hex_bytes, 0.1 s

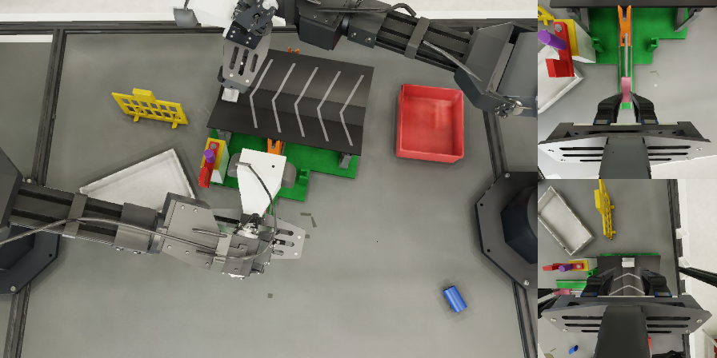R -61 652 397, -33 94 4, 21 3 98, 51. L -23 711 143, 6 94 34, 98 1 -20, 20. Camera 780, 0 95 30, 100 0 0

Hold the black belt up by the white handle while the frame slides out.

7FB8028227F67FF7F82AB7F87F680E8107FD7DCFFF
